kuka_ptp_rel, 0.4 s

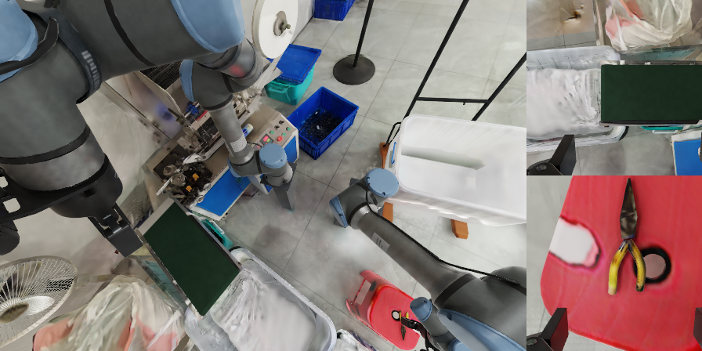R joints -218 -150 -106 -15 90 44, -446 -587 437, 1 0 -100, -13 99 0, 88. L joints 114 -77 -57 -116 67 39, -423 288 1360, -43 23 -87, 35 94 7, 87. Camera -344 -23 1658, 29 30 -91, 35 -92 -19

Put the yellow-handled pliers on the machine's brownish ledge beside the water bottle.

R: PTP_REL {A1 -0.26, A2 -0.56, A3 0.41, A4 0.07, A5 -0.08, A6 -0.18}
